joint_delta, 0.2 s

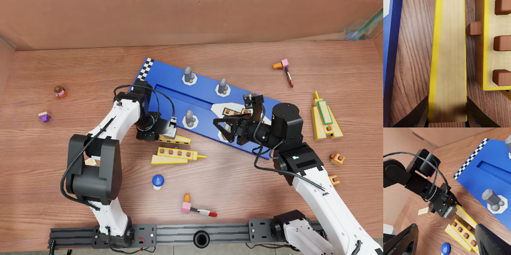R joints 14 64 43 -7 -41 28, 297 -63 256, 50 79 -37, 44 -59 -68, 57. L joints -9 113 75 -54 15 93, 333 145 51, -6 -25 -97, -97 22 1, 32. Camera 32 32 909, 36 -1 -93, -4 -100 0

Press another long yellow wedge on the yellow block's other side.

R500500500500500500501 L498507505493497505486
